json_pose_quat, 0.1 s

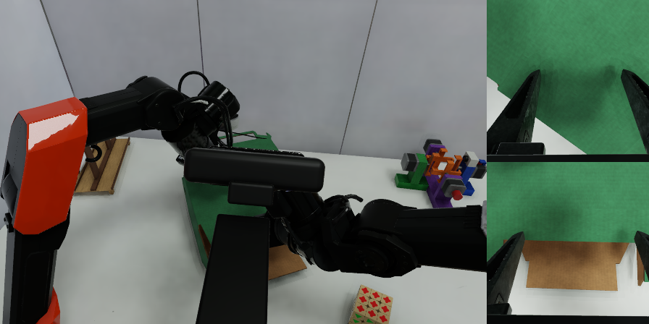R 232 -39 159, 73 39 -57, 46 -89 -2, 93. L 329 84 155, 43 -17 -89, -42 -90 -3, 69. Camera -154 -37 593, 77 10 -63, 13 -99 0
{"right": {"position": [0.232, -0.039, 0.159], "rotation": [0.118, -0.862, -0.204, -0.449], "gripper": 0.093}, "left": {"position": [0.329, 0.084, 0.155], "rotation": [0.036, 0.947, -0.215, 0.236], "gripper": 0.069}}

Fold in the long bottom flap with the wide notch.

{"right": {"position": [0.231, -0.034, 0.161], "rotation": [0.111, -0.865, -0.192, -0.451], "gripper": 0.094}, "left": {"position": [0.333, 0.081, 0.155], "rotation": [0.044, 0.942, -0.243, 0.227], "gripper": 0.070}}
